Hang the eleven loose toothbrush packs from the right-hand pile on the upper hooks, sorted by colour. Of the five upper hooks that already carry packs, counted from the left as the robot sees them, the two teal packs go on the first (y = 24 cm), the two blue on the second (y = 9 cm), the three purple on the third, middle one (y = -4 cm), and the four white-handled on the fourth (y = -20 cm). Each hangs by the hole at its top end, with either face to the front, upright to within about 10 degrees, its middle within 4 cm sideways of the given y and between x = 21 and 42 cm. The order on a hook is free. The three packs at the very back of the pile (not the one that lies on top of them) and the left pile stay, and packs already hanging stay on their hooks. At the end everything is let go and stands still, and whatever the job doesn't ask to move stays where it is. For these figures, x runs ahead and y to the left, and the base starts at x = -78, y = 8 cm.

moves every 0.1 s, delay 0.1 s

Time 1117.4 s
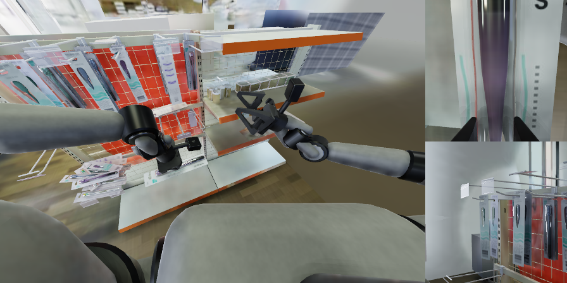C546 R515544327410459516517501599089e620549260 L465604313508598519539514409019e418509252

R500499499
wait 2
B504502500
B509504500
B513506500
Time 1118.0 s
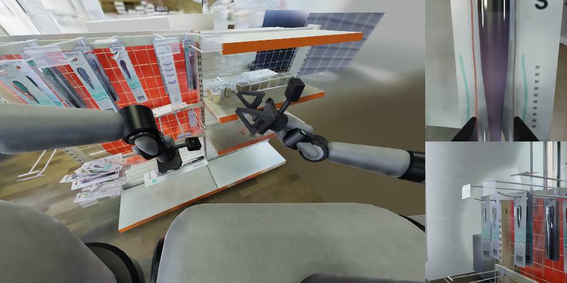C546 R515544327410459515516501599089e620549260 L465604314508598519539514409019e418509252

B516507500
B517508500
B517508500
B517508500
